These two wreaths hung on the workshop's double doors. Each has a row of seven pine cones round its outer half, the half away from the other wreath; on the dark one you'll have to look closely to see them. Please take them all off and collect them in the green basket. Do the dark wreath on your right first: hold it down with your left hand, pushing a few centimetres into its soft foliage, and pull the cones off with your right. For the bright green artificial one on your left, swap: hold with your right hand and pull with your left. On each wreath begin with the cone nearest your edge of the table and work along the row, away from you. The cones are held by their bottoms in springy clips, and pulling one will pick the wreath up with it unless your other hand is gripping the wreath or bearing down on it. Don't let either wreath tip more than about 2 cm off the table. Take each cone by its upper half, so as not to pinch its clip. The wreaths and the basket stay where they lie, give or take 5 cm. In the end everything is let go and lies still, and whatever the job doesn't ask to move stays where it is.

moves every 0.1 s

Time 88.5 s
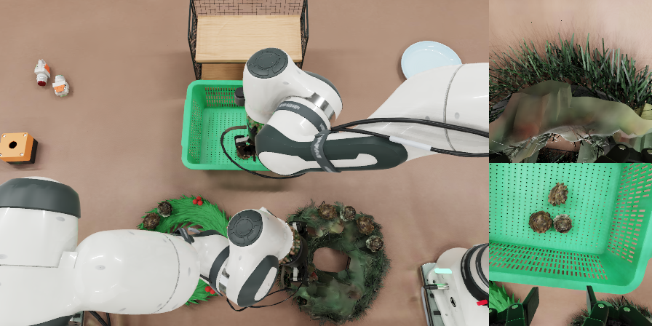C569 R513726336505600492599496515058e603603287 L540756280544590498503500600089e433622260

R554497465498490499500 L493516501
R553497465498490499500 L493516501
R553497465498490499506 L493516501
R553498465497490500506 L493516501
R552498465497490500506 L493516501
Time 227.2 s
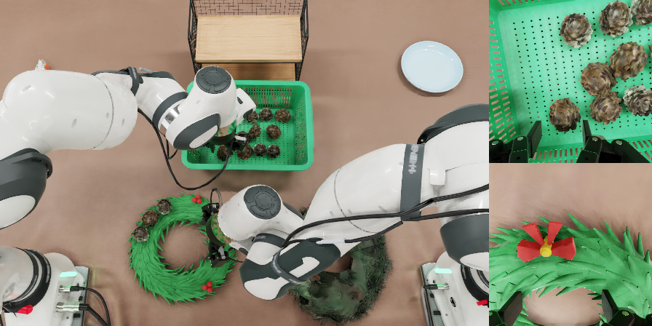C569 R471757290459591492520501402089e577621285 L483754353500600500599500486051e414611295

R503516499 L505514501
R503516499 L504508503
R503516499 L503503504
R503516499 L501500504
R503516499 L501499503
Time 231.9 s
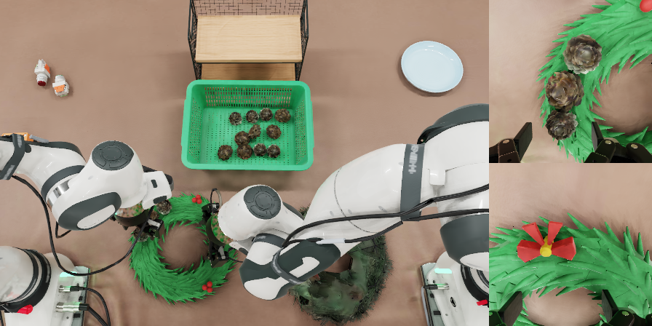C569 R471757290459591492520501402089e577621285 L432749294491598480593501464071e371593271

R503516499 L498506499
R503516499 L499504499
R503516499 L499502499
R503516499 L500502499
R503516499 L499502499
R503516499 L499502499
R503516499 L499502499
R503516499 L499502499
R503516499 L499502499
R503516499 L499502499
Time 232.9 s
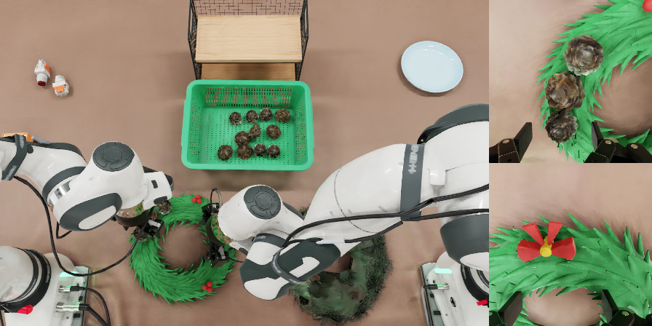C569 R471757290459591492520501402089e577621285 L432750294492598480594501465071e373593271

R503516499 L498502499
R503516499 L498502499
R503516499 L499501499
R503516499
R503516499
R503516499 L499502499500500500482
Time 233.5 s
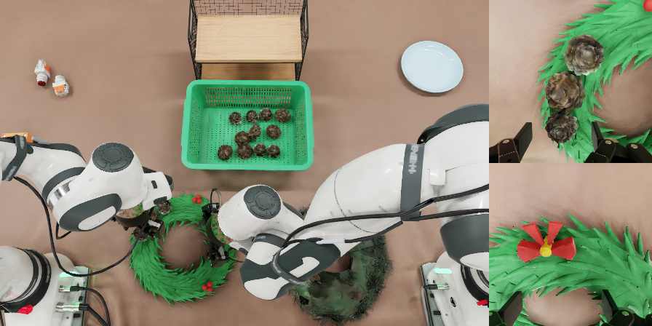C569 R471757290459591492520501402089e577621285 L432750294492598480594501465071e373593271

R503516499 L498503498500500500482
R503516499 L498503498500500500460
R503516499 L498503499500500500460
R503516499 L498502499500500500460
R503516499 L499501500500500500463
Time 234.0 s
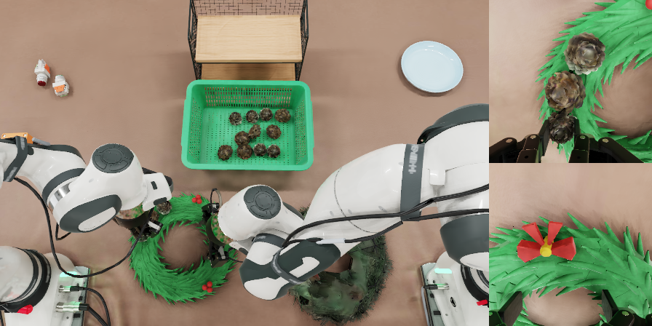C569 R471757290459591492520501402089e577621285 L431751294492598480594501465031e373593271

R503516499 L499501500500500500469
R503516499 L499501500500500500469
R503516499 L499501500500500500469
R503516499
R503516499
R503516499
R503516499
R503516499 L499497499
R503516499 L498493499
R503516499 L498489499
R503516499 L497485499
R503516499 L497485499
R503516499 L497485499
R503516499 L497485499
R503516499 L497486499
R503516499 L497487499
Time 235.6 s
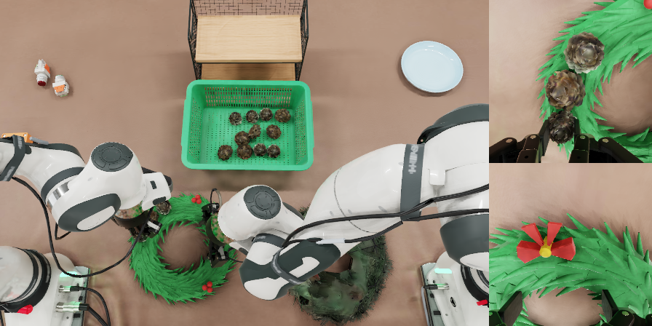C569 R471757290459591492520501402089e577621285 L431749293492597479594501465031e372593271

R503516499 L498489500
R503516499 L498492501
R503516499 L498495502
R503516499 L498496502
R503516499 L498497503
R503516499 L498496503
R503516499 L498496503
R503516499 L498496503
R503516499 L498496503
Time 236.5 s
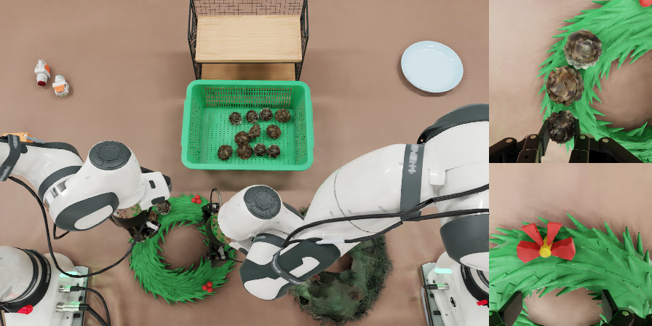C569 R471757290459591492520501402089e577621286 L431748293492597479594500465031e369593270

R503516499 L498496503
R503516499 L499496502
R503516499 L500497501
R503516499
R503516499
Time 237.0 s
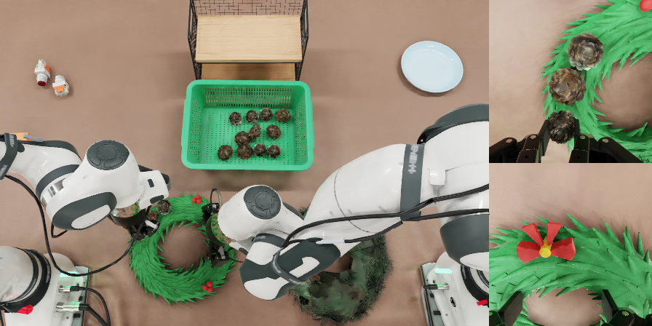C569 R471757290459591492520501402089e577621286 L431747294492598480594501465031e367593269

R503516499
R503516499
R503516499
R503516499
R503516499
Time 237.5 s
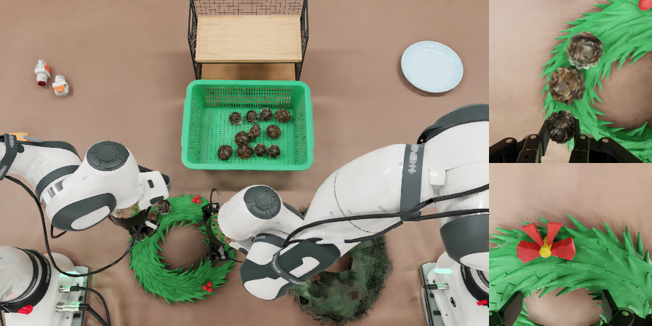C569 R471757290459591492520501402089e577621286 L431746293492598480594501465031e366593268

R503516499
R503516499 L500487501
R503516499 L501473502501501499490
R503516499 L507454509502502498490
R503516499 L515440517504502496490
R503516499 L524440529505503495490
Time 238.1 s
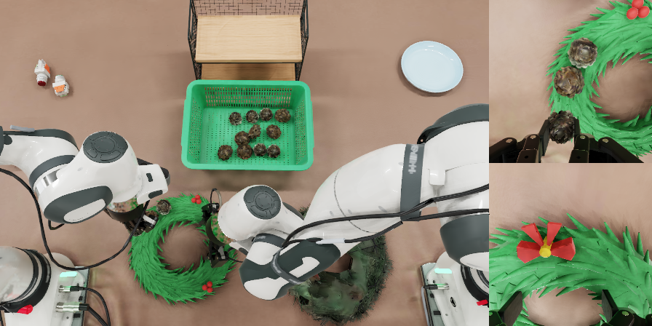C569 R471757290459591492520501402089e577621286 L432736296491598482593502463031e359594265

R503516499 L531446538505503495490
R503516499 L533463542505503497490
R503516499 L533478542503504498490
R503516499 L532490539502504500490
R503516499 L532499540501505500490
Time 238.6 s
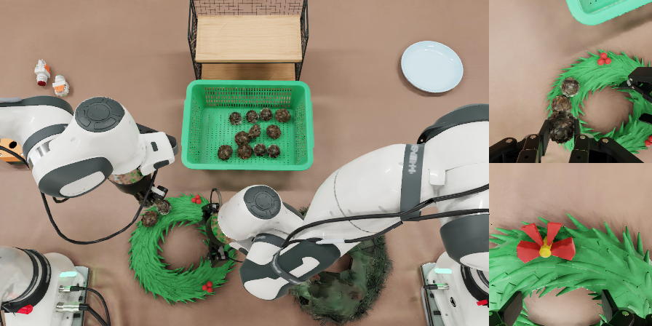C569 R471757290459591492520501402089e577621286 L442721310497600491592499462031e355595262

R503516499 L533504543501506501490
R503516499 L534507544501506501490
R503516499 L537508546502506500490
R503516499 L538509548502506499490
R503516499 L537509547502506499490
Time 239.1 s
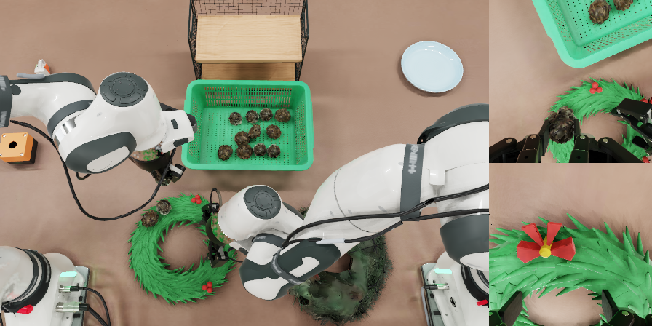C569 R471757290459591492520501402089e577621286 L451719323497600494591500459031e367593268

R503516499 L537509548502506499490
R503516499 L538509549503506499490
R503516499 L537509548503505499490
R503516499 L537509548503505500490
R503516499 L537510549502505500490
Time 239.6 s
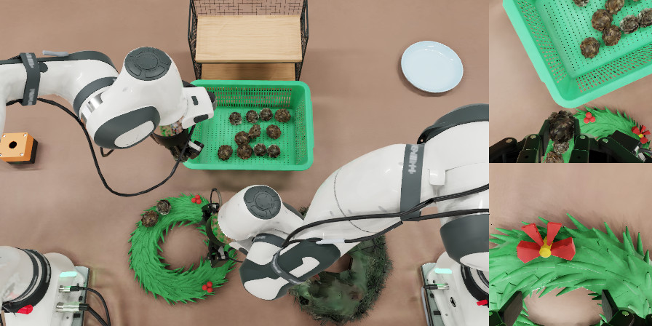C569 R471757290459591492520501402089e577621286 L461718337499600498590500456031e378594275

R503516499 L537510548502505500490
R503516499 L537514549501505500490
R503516499 L538518549500504500490
R503516499 L537521546499503500490
R503516499 L536530543498503500490
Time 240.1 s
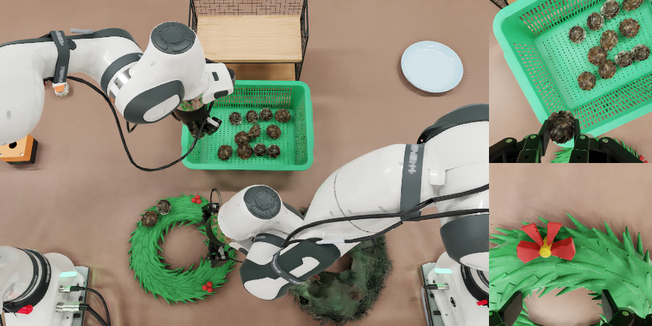C569 R471757290459591492520501402089e577621286 L470718353499600502589502454031e390597282

R503516499 L536538539497503500490
R503516499 L534542535497503500490
R503516499 L532549531498502499490
R503516499 L532553529499502498490
R503516499 L530555526500502497490e549532522
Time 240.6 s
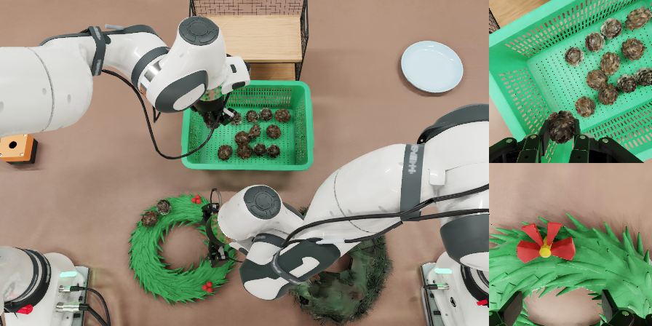C569 R471757290459591492520501402089e577621286 L478729363499600502589502454031e403604291

R503516499 L525558521500502497490e546532520
R503516499 L520559517500503498490
R503516499 L517556513500503498490
R503516499 L515546510500503499490
R503516499 L513540508
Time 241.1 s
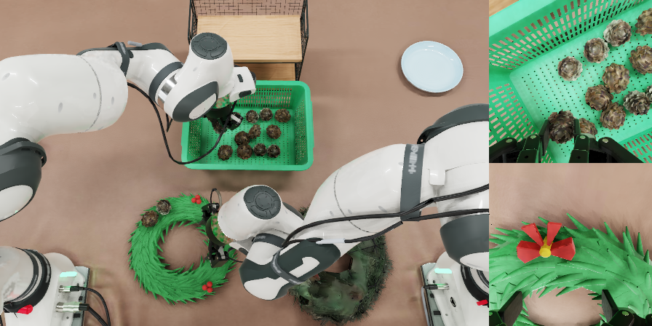C569 R471757290459591492520500402089e577621286 L481744367500600502589501454031e412611296

R503516499 L512534506
R503516499 L511532505500502498490
R503516499 L510530504500502498490
R503516499 L510529504500502498490
R503516499 L510528503500503498490
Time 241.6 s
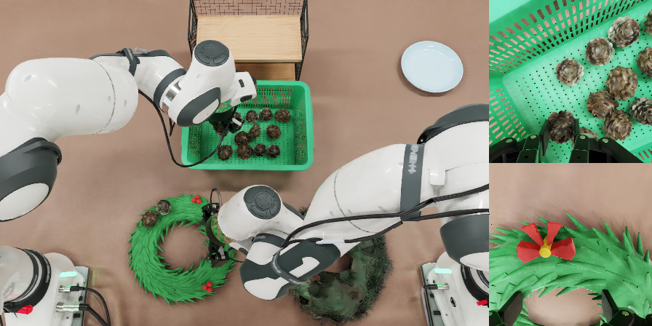C569 R471757290459591492520500402089e577621286 L482750368500600502589501455031e415613298

R503516499 L510524503499503498490
R503516499 L508522501499503499521
R503516499 L505521499498502500521
R503516499 L504520498498502500521
R503516499 L504519498498502500515
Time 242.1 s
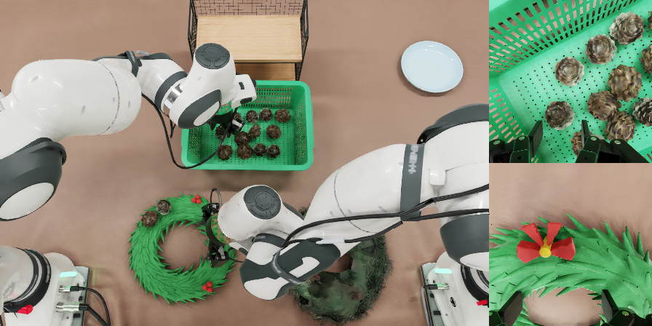C569 R471757290459591492520500402089e577621286 L481752367499600502589501454050e416614298

R503516499 L504519499498502500500
R503516499 L505518499498502500500
R503516499 L505517499498502500500
R503516499 L505517499498502500500
R503516499 L505517499498502500500
R503516499 L505517499498502500500
R503516499 L505517499498502500500
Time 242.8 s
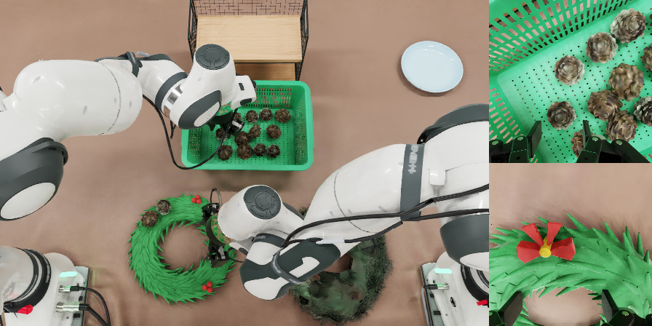C569 R471757290459591492520500402089e577621286 L481754367499600501589501454051e417615299

R503516499 L505515500
R503516499 L505511502
R503516499 L504505503
R503516499 L502500503
R503516499 L500497503
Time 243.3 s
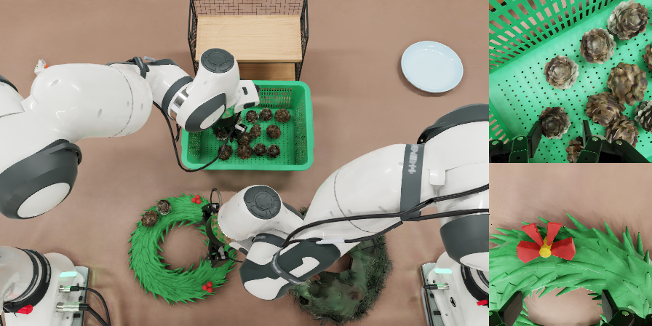C569 R471757290459591492520500402089e577621286 L483758367499600499588501452051e420618300

R503516499 L498495502
R503516499 L498496501
R503516499 L497496500
R503516499 L498497500
R503516499 L498497500
R503516499 L498497500
R503516499 L498497500
R503516499 L497497500
R503516499 L497482499
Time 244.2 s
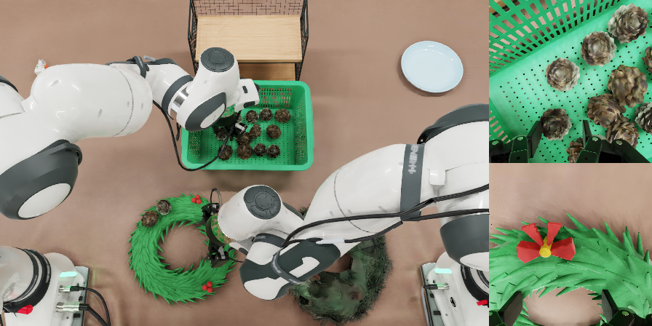C569 R471757290459591492520500402089e577621286 L483757367499600500588501453051e419617299

R503516499 L498467499500501500500
R503516499 L496446495499503500500
R503516499 L493429491498506501500
R503516499 L484421483498507501500
R503516499 L476421477499508502500
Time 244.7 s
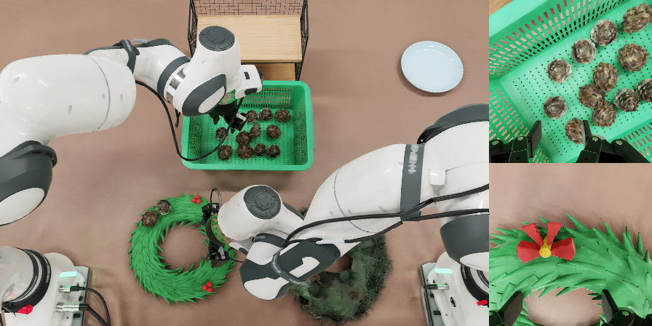C569 R471757290459591492520500402089e577621286 L484740366500600497586499449051e413611295

R503516499 L467438469500508502505
R503516499 L461456462501508502505
R503516499 L459472460501507503500
R503516499 L457486458501507503500
R503516499 L456495457501507503500
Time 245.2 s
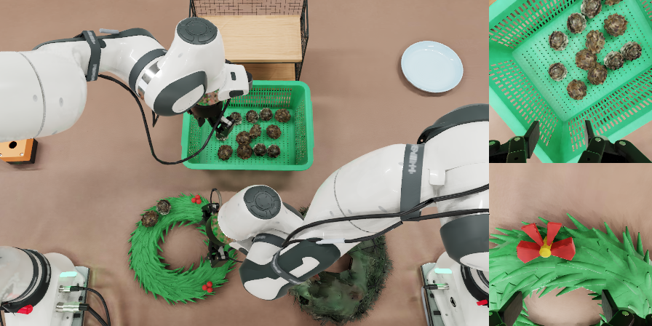C569 R471757290459591492520500402089e577621286 L476726354498600495581499442056e399601287

R503516499 L457499458501507502500
R503516499 L458502459502506501507
R503516499 L460503460502506500507
R503516499 L461504460503506500507
R503516499 L462504460503505500505
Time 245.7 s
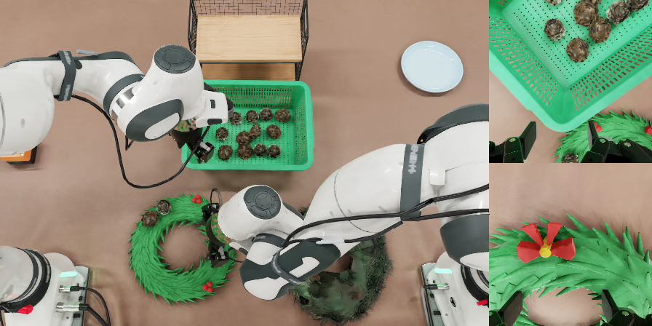C569 R471757290459591492520500402089e577621286 L464729339495600492578499437063e389597281

R503516499 L463504459504503499500
R503516499 L464504459504502499500
R503516499 L464504459505500499500
R503516499 L464504459505500499500
R503516499 L465503460505499498500
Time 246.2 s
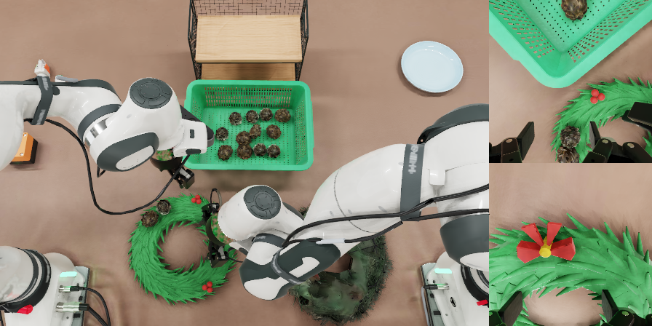C569 R471757290459591492520500402089e577621286 L452733324494599491576499435067e379594276

R503516499 L465505460505499498508
R503516499 L465506460505499498508
R503516499 L466507461505500498507
R503516499 L469513464505500498500
R503516499 L473516469506500498500
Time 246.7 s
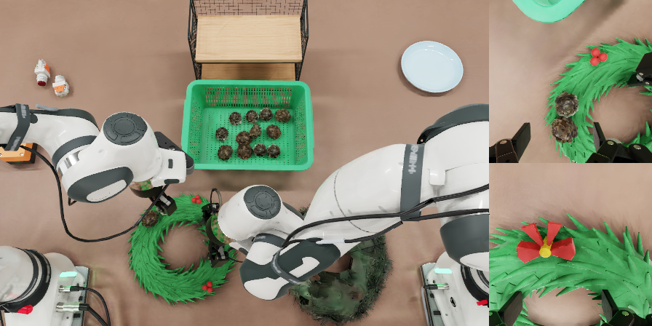C569 R471757290459591492520500402089e577621286 L442738310494599491576499435075e370593271

R503516499 L477518475506499498500
R503516499 L482516480505499498500e484501496
R503516499 L488514488505500498500e493500500
R503516499 L493513494505500498500
R503516499 L496512498504499498500
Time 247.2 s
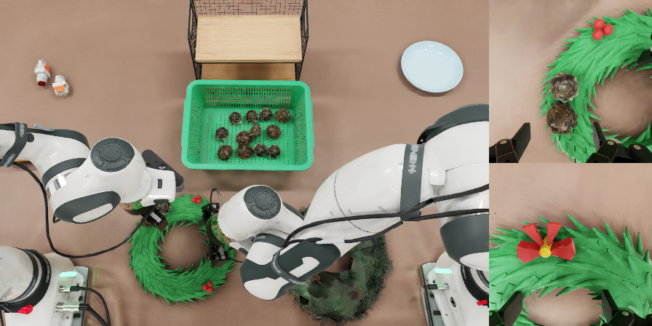C569 R471757290459591492520500402089e577621286 L437745304495600493576499435075e369593271

R503516499 L497512500504499499500
R503516499 L498513501503499500500
R503516499 L498513501503499500500
R503516499 L499514501503500500500
R503516499 L499514501503500500500
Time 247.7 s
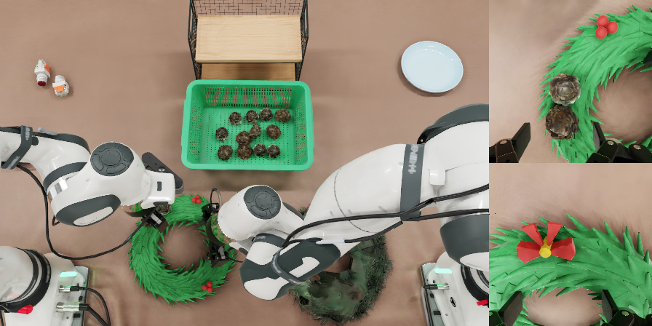C569 R471757290459591492520500402089e577621286 L437748304496600494576499435075e372593272

R503516499 L499511501
R503516499 L499508500
R503516499 L500504500
R503516499 L500502501
R503516499
